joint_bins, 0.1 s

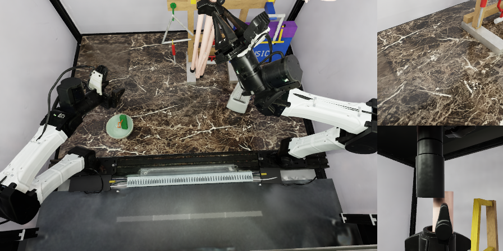R joints 70 72 67 45 24 -20, 208 -86 551, 65 50 57, 60 -80 1, 17. L joints -18 44 31 -14 11 7, 271 273 196, 76 -47 -45, -53 -85 -2, 69. Camera -189 -3 878, 38 -1 -92, -4 -100 -1

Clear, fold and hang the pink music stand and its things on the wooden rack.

123 124 126 126 127 128 0 129 128 128 128 129 128 183
